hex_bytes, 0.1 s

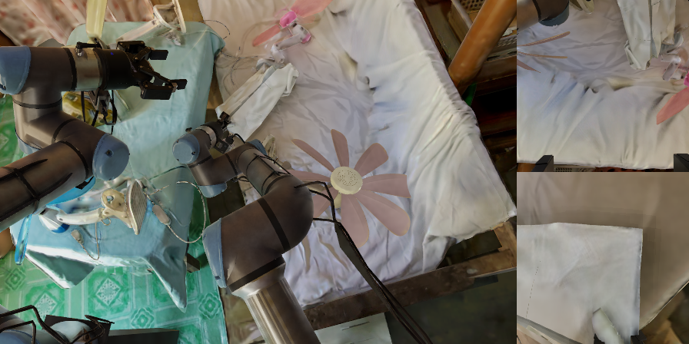R -184 1104 641, 24 71 66, -54 66 -52, 21. L -217 628 505, 70 57 42, -52 0 86, 88. Camera 1030, -6 92 38, 100 6 0

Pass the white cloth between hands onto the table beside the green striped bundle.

7F47AF7AA8418007FFFFF800800800800800800009
